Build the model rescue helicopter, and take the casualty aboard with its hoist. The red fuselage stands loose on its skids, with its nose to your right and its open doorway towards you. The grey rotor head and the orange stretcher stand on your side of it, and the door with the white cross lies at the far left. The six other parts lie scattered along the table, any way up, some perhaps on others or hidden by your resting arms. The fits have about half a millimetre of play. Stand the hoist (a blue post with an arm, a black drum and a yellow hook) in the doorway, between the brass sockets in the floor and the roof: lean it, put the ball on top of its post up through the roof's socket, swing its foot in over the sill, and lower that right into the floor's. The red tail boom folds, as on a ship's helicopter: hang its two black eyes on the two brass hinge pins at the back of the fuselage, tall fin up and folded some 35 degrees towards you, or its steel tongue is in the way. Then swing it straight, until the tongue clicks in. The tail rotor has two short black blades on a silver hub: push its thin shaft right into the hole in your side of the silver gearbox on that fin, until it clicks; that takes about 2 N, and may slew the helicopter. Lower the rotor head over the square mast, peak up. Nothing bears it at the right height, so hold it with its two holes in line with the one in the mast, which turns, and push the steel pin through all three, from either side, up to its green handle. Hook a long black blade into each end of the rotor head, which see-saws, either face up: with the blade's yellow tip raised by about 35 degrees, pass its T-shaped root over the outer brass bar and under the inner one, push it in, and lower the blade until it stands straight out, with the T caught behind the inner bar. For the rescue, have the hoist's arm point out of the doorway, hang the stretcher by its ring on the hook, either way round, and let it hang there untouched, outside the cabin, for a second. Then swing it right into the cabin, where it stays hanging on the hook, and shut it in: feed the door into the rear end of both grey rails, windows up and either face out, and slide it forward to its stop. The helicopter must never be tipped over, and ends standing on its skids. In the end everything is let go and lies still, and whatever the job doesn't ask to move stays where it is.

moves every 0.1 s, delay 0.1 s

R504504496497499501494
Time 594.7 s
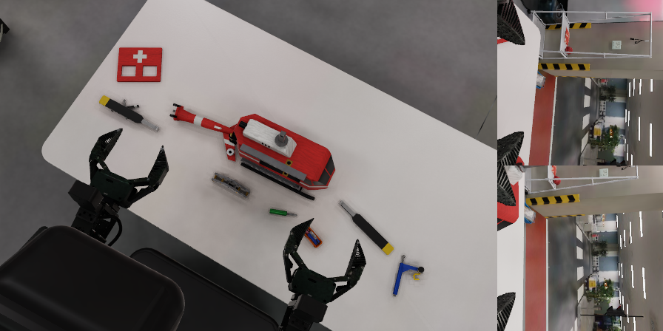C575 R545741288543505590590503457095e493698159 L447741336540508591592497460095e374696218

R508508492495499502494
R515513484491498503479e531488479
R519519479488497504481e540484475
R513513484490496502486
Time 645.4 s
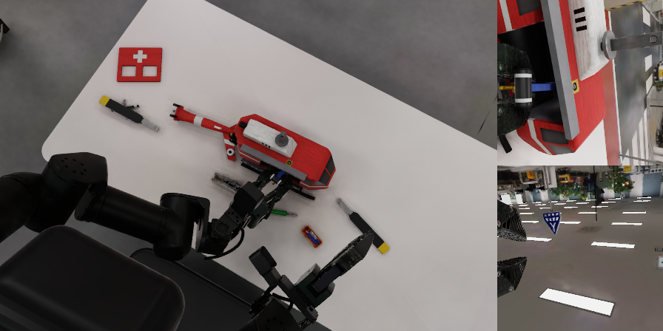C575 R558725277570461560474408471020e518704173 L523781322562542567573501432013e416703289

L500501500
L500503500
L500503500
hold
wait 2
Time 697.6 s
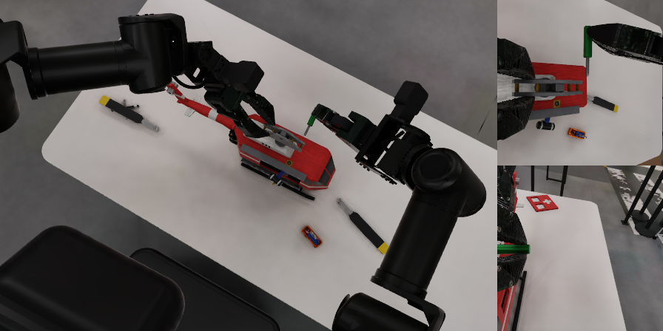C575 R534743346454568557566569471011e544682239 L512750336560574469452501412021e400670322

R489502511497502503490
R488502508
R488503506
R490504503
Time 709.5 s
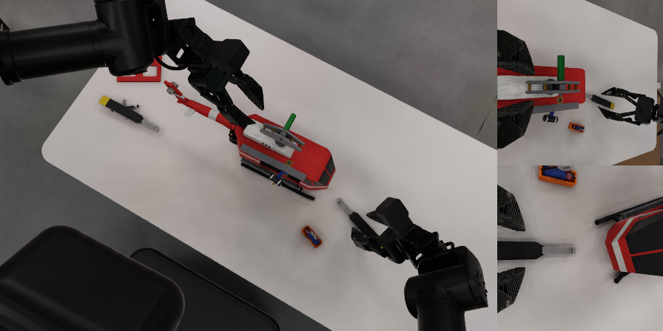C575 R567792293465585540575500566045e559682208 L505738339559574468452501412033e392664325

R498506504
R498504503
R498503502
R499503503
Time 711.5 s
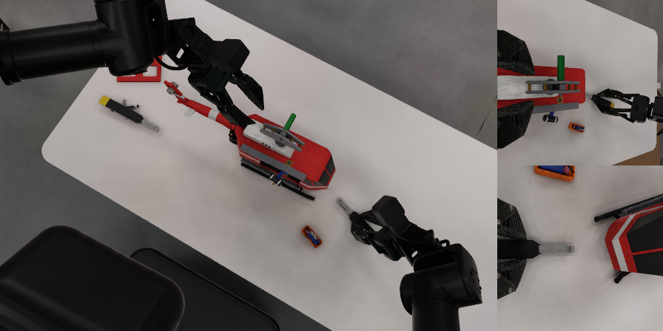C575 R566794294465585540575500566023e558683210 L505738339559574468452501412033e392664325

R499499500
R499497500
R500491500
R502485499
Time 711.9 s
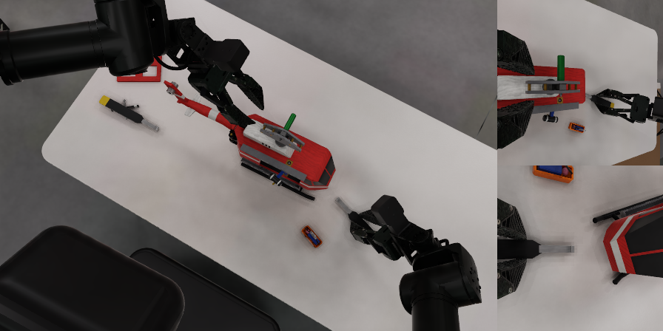C575 R565793294465585540575500566023e559682209 L505738339559574468452501412033e392664325

R502479500
R502474501
R503478502
R504483502
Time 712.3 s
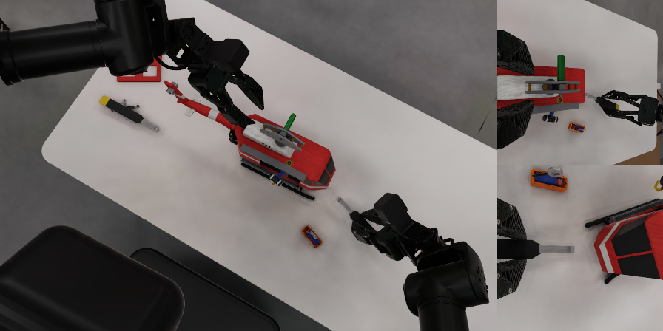C575 R565785294465585539575500566023e562679204 L505738339559574468452501412033e392664325

R503491501
R502495502
R502498502
R502498502
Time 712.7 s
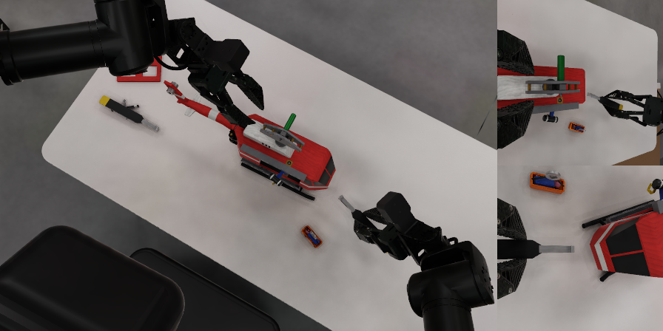C575 R565784294465585539575500566023e563677203 L505738339559574468452501412033e392664325

R502498502
R501498502
R501498502
R501498501
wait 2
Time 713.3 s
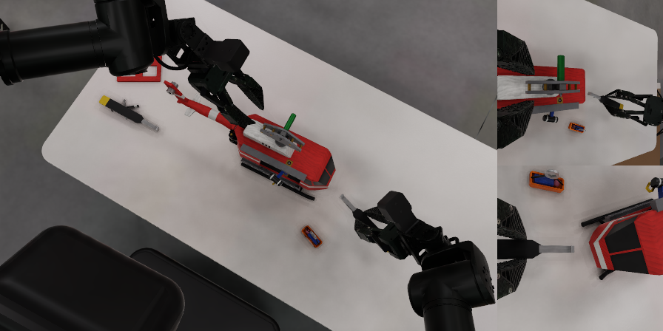C575 R566783294465585540575500566023e564677202 L505738339559574468452501412033e392664325

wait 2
R497497496
R495493491
R490487481499500499490
R486481474
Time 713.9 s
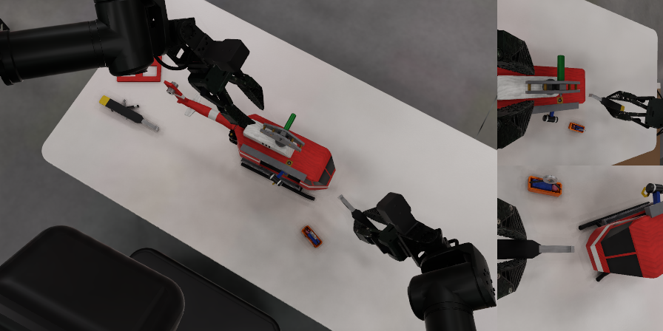C575 R564780292466585540575499566023e565674199 L505738339559574468452501412033e392664325

R485475484496497496490
R487473496493496492490
R484464516492493490490
R485462525491492489490
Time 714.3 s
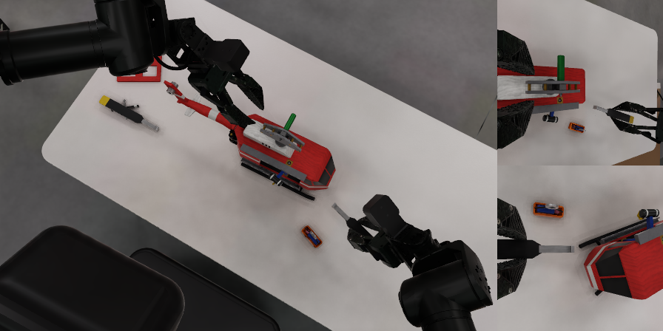C575 R559770288473592530572499569023e569668197 L505738339559574468452501412033e392664325

R484460534492492488490
R483461534492492488490
R482461533492492488490
R483461533492492488490
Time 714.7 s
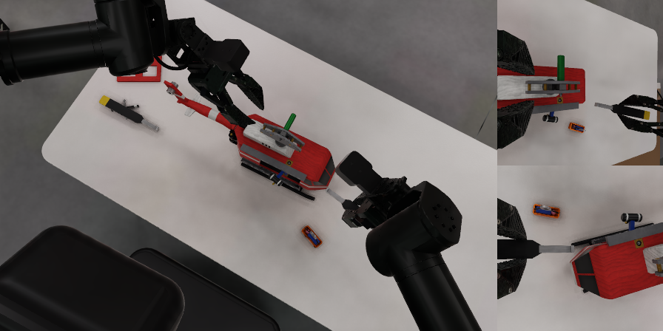C575 R554755298487598514565498576023e568664214 L505738339559574468452501412033e392664325

R483461533491492488490
R485461533491492487490
R486460533491492486490e478473559
R487460532491492486490e473470556
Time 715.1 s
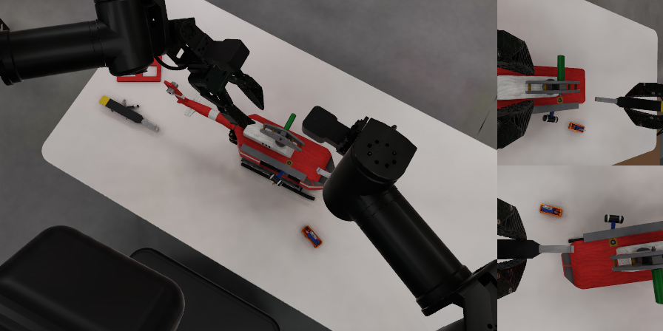C575 R549740309504600498557499582023e563656236 L505738339559574468452501412033e392664325

R485470529493493489490
R487475527494494490490
R489489517496497494490
R491498512499498497490
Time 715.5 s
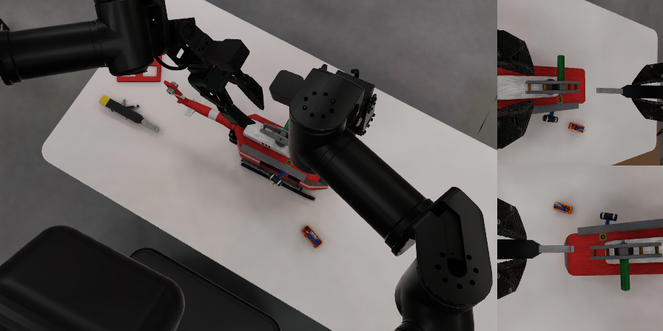C575 R543731318516598490550500586023e553648252 L505738339559574468452501412033e392664325

R493505504
R493505503
R494505503
R495505503
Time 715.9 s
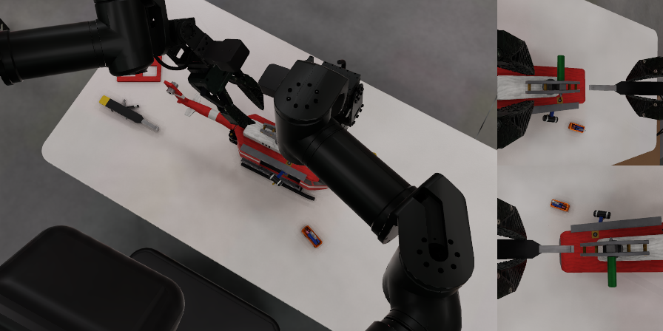C575 R541732320517598490550500587023e550648255 L505738339559574468452501412033e392664325

R495506503
R496505502
R497503501
R498501500
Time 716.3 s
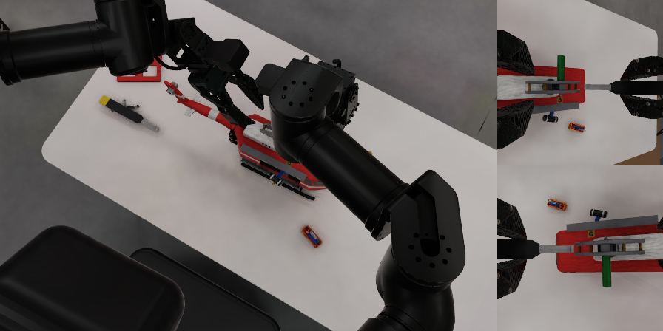C575 R540734321517598489550501587023e549649256 L505738339559574468452501412033e392664325

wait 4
R499501501
R499502501500499500490
R499503502501498501490
R499504502501497502490
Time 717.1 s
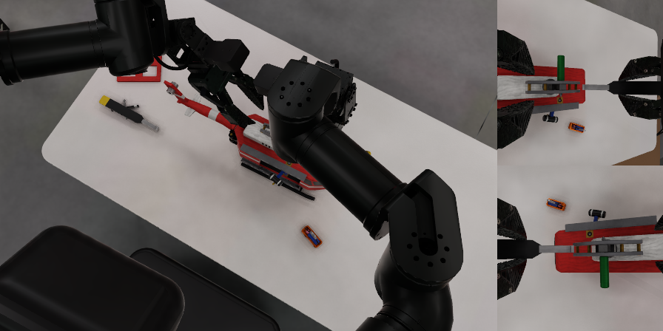C575 R539734321517598490549500587024e548649256 L505738339559574468452501412033e392664325

R500503501
R500503500
R499502500
R498502501
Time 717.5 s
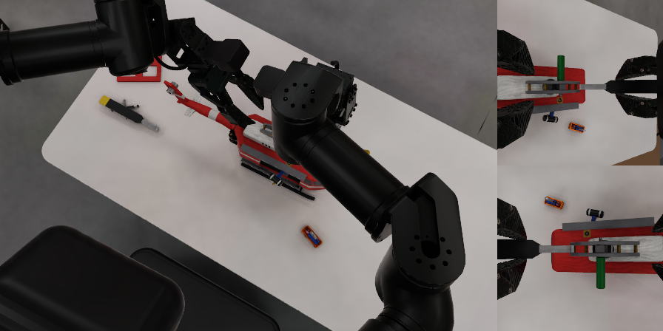C575 R539735321516598491547500588024e549650256 L505738339559574468452501412033e392664325

R497503502
R497504502
R497503501
R498502501
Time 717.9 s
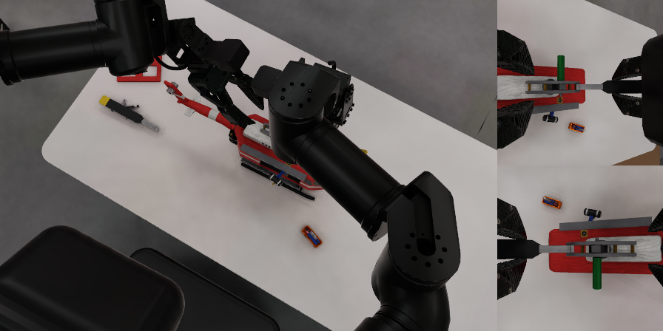C575 R538737322516598491547500588024e548651256 L505738339559574468452501412033e392664325

hold
hold
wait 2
R499501501
R498501501
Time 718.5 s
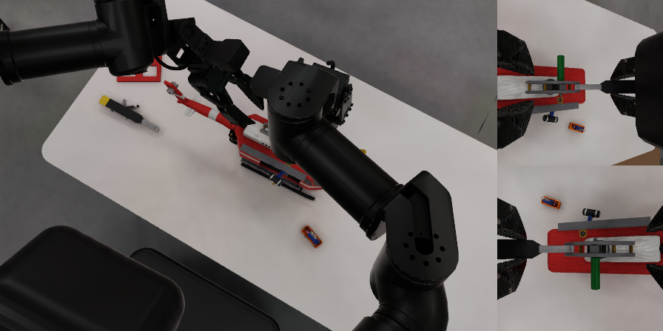C575 R538737322516598491547500588024e547651257 L505738339559574468452501412033e392664325

R496503501501500500490
R495505502
R494506502501500501490
R495506502502500502490
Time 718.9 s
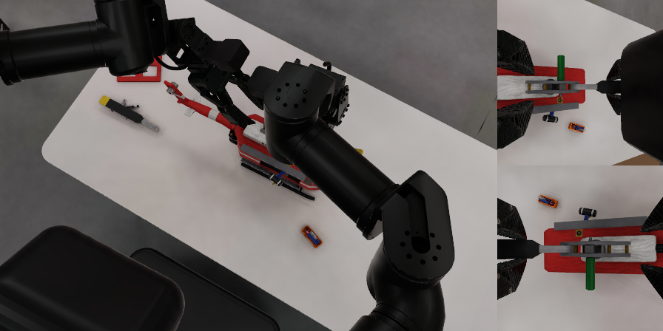C575 R536738323516598492547499588024e547653256 L505738339559574468452501412033e392664325

R495506501503500505490
R497506500503500507490
R502507498504501510490
R504508497506501512490
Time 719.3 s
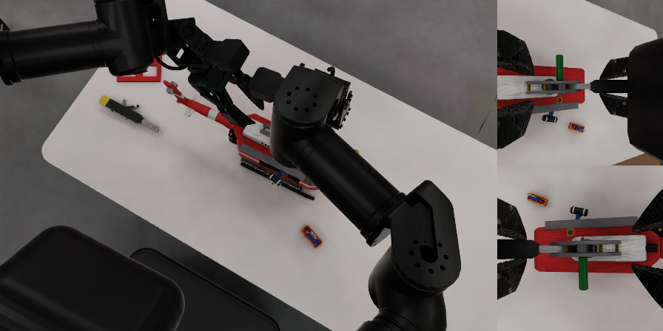C575 R534741324507600498547499588024e550656252 L505738339559574468452501412033e392664325

R505507496506501512490
R505507495506501512490
R504507496506501513490
R504508496506501513490
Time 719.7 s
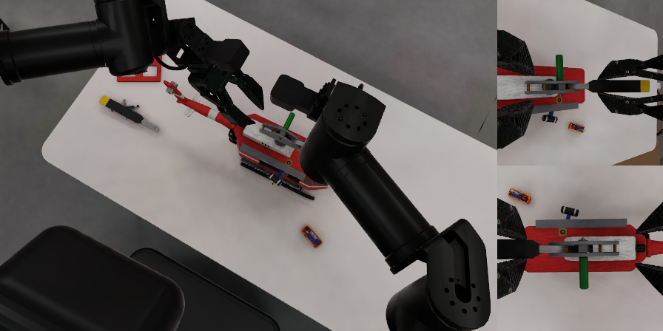C575 R535743324489599507547499588023e557661242 L505738339559574468452501412033e392664325

R504508497506501513490
R503508497506501513490
R503508497506501513490
R502508497507501512490
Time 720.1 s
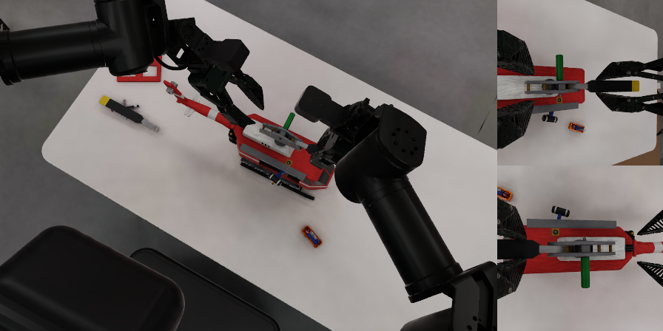C575 R536746323471594517547499588023e562666232 L505738339559574468452501412033e392664325

R502507497506501512490
R502507498506500513490
R502505498504501508490
R501506498503501507490
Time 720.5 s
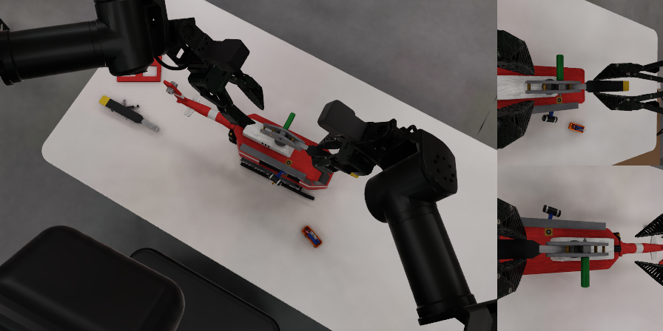C575 R536749323457587524548499588024e563670225 L505738339559574468452501412033e392664325

R500505499505500509490
R502506498504501509490
R502504498502501506490
R502502499
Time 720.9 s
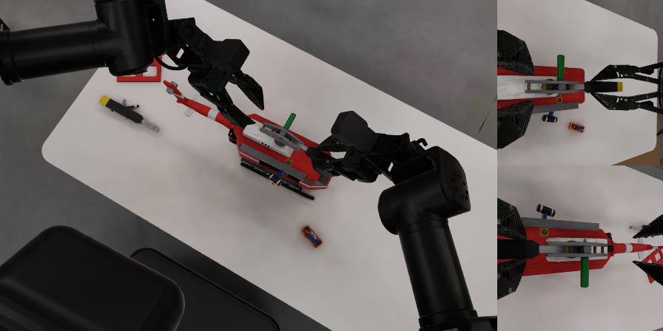C575 R536751323448580529548499588024e563672223 L505738339559574468452501412033e392664325

R502501499
hold
hold
R500500499500500500514
R500500499500500500514
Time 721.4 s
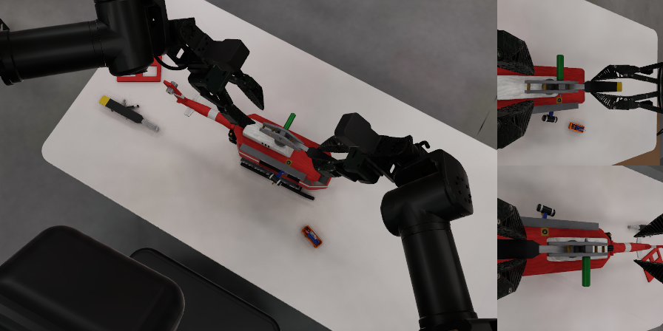C575 R536751323448580530548499588024e562672222 L505738339559574468452501412033e392664325

R501500499500500500512
R501500500500500500506
hold
hold
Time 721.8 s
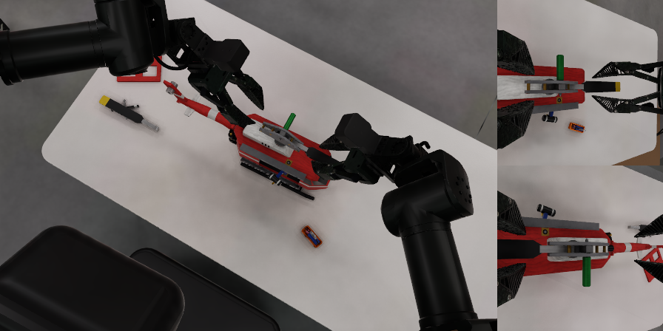C575 R536751323448580530548499588036e563672222 L505738339559574468452501412033e392664325

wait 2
R501498499
R502497499
R506490497
R509484496
R513477495
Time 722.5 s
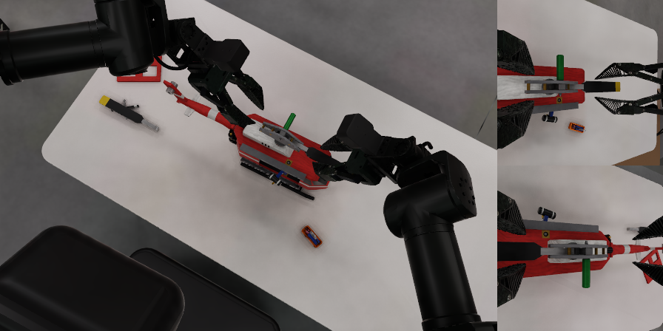C575 R538748322448580529548499588036e564671221 L505738339559574468452501412033e392664325

R514474494
R512478496
R509484498
R504492499
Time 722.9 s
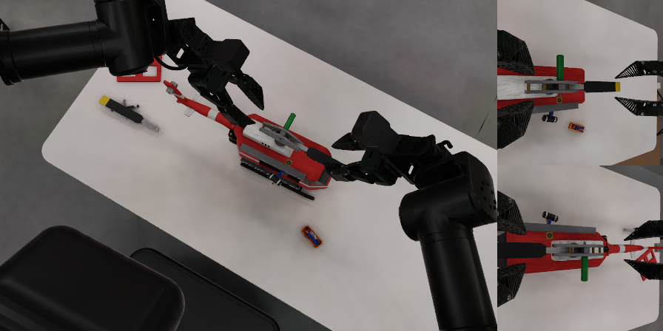C575 R541740320448580529548499588036e567667218 L505738339559574468452501412033e392664325

R503497500
hold
hold
L493503501
L486506501501500502500
